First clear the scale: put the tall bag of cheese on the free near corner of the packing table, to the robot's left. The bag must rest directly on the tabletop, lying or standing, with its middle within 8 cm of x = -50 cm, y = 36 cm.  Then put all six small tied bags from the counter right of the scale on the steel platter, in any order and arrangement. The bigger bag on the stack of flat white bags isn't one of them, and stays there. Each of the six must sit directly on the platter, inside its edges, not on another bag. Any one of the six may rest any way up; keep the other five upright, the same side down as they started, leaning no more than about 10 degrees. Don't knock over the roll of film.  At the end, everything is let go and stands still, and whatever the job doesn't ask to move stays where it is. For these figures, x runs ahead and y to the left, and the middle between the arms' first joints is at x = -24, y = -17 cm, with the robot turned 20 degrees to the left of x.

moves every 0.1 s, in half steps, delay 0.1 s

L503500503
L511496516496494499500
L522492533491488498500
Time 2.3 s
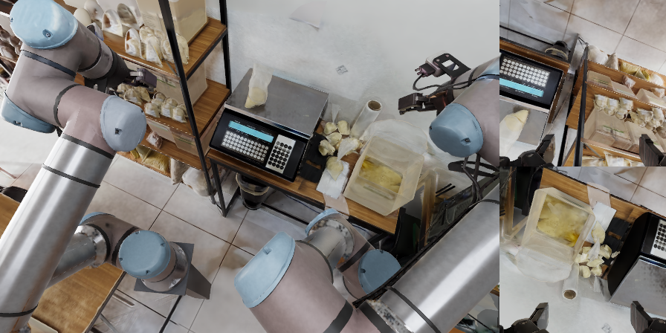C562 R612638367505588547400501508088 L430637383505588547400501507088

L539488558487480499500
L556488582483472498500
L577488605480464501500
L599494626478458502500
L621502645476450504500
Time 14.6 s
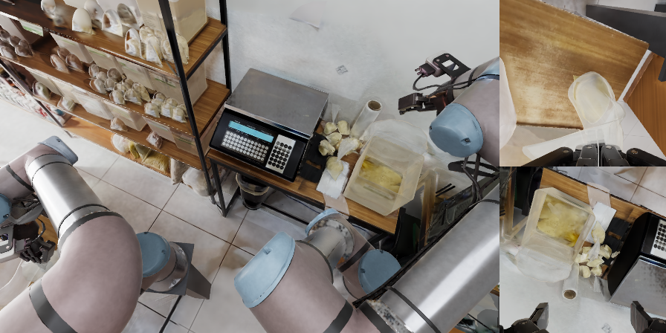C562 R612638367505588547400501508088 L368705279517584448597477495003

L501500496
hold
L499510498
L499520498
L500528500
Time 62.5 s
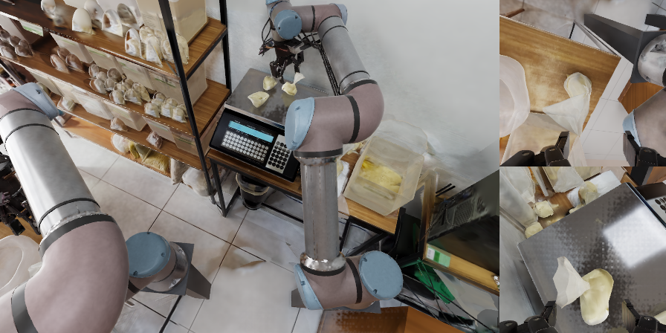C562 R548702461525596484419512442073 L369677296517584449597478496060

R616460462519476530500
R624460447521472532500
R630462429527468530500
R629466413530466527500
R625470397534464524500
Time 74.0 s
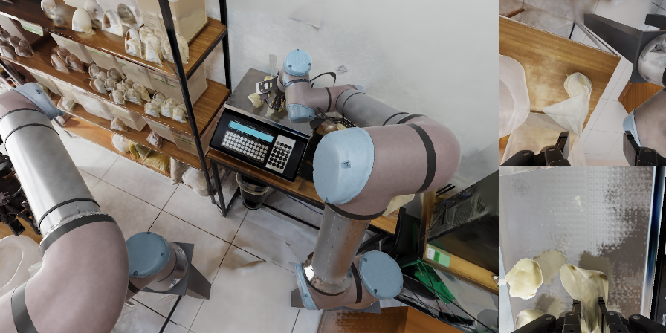C562 R534707436494592538458532415020 L369677296517584449597478496060

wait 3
R503510497
R503518497
R503524497
R503528495
R504530493
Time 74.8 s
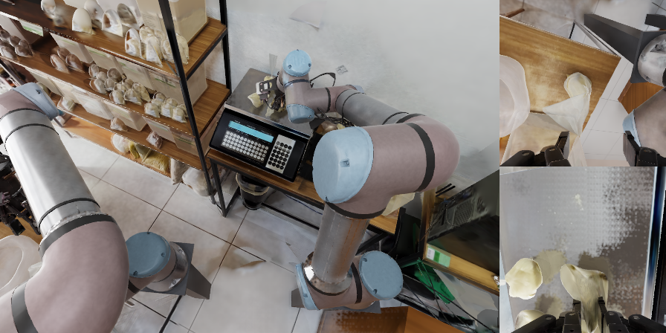C562 R534708437494592539457533416020 L369677296517584449597478496060

R504530493
R504530491496498501540
R500500500500500500540
R500500500500500500540
R501490498500500500540
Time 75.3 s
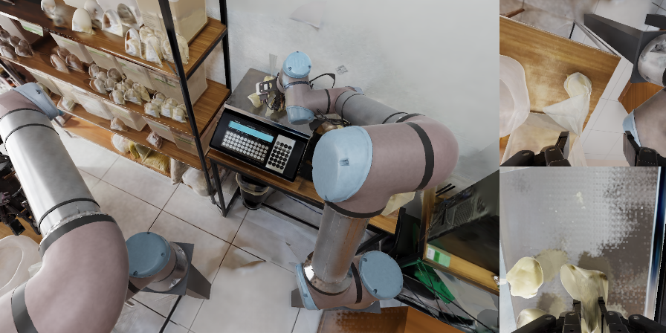C562 R534708437493591540457534416020 L369677296517584449597478496060

R502488499500500500540
R502486501500500500540
R502486501502500499536
R502490501500500500528
R502492499502500499527
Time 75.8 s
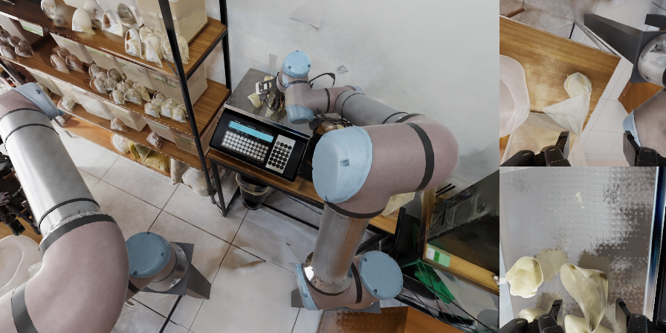C562 R533708437494592540457534416064 L369677296517584449597478496060

R504492499500500500520
R504494499500500500506
R502496499
hold
hold
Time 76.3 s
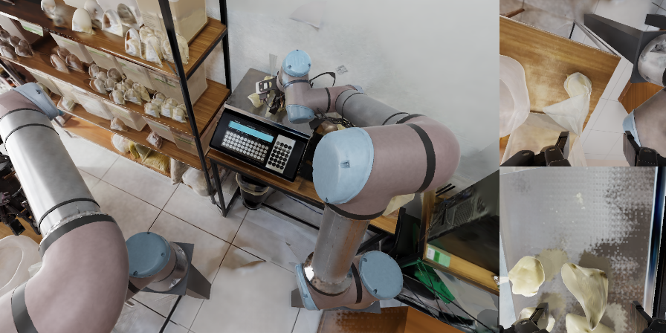C562 R533707437494591540457534416087 L369677296517584449597478496060

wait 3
R500500500500500500491
R500498500500500500491
R503496497498490492491
R507494496494480485490
R511492493492470477495
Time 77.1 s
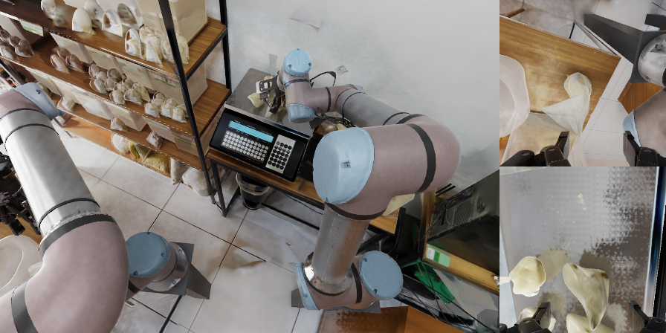C562 R534706437494592540459534415081 L369677296517584449597478496060

R512490492490464472500
R512490491490460470500
R512490491489458468500
R514490490487458468500
R514492490487458466500
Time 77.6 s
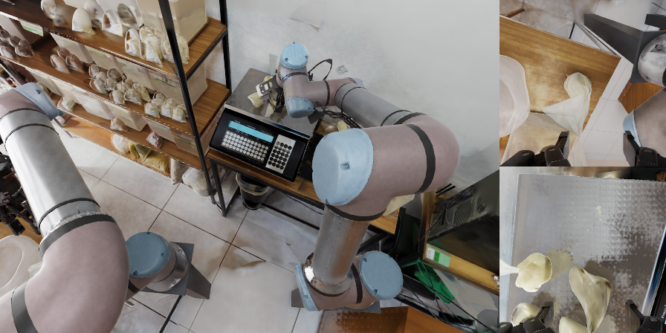C562 R536705436500594534479534408078 L369677296517584449597478496060

R511494493489468474500
R507498494493478481500
R503500497495488489500
R499502498498494494500
hold
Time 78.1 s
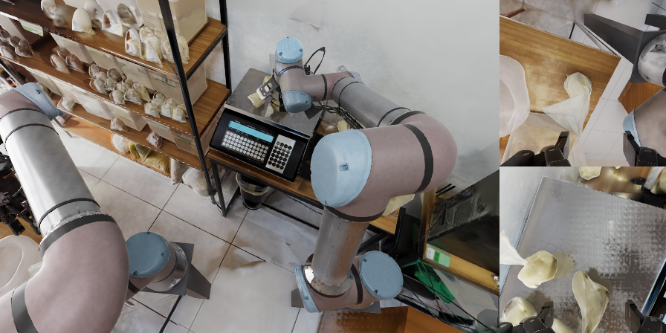C562 R537704435507595530497531405078 L369677296517584449597478496060

R498504499
hold
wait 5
R501510502
R501520504
R502530506498498501500
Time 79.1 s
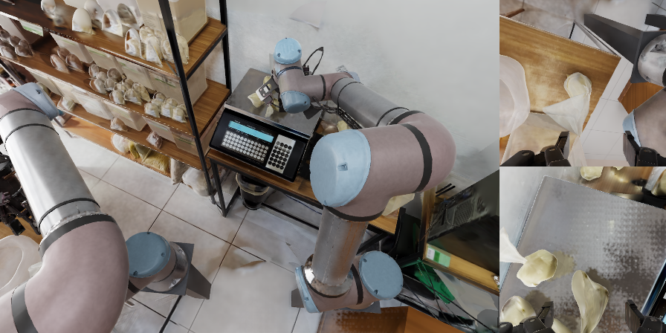C562 R537705435507595530499531405078 L369677296517584449597478496060

R502536508
R502540508
R503542510
R500540508499498498500
R500540508
